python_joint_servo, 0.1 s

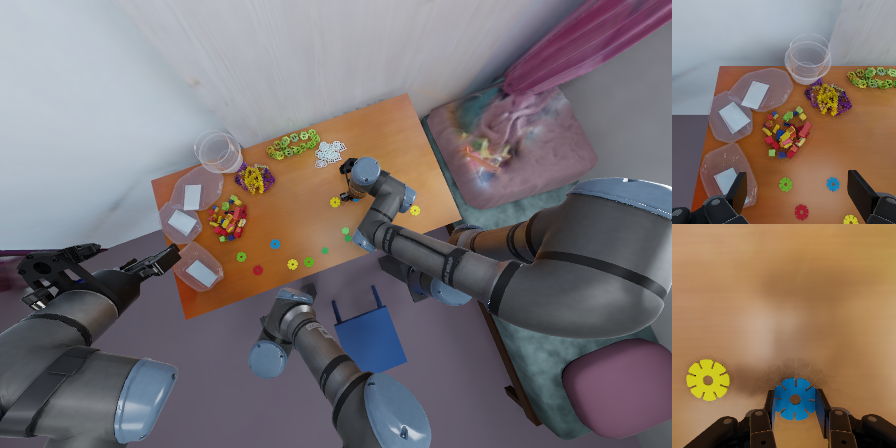R joints -52 -98 -131 -41 90 38, 409 -155 29, 0 0 -100, 0 -100 0, 39. L joints -43 -52 -111 -86 70 42, 369 369 422, 48 1 -88, 1 -100 -1, 88. Camera 249 -14 890, 9 -3 -100, -35 -94 -1
right.servo_j([-0.911, -1.705, -2.289, -0.717, 1.575, 0.656])
right.gripper.move(0.039)
left.servo_j([-0.756, -0.914, -1.936, -1.498, 1.229, 0.738])
left.gripper.move(0.088)

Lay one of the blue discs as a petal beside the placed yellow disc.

right.servo_j([-0.803, -1.738, -2.268, -0.706, 1.575, 0.764])
right.gripper.move(0.025)
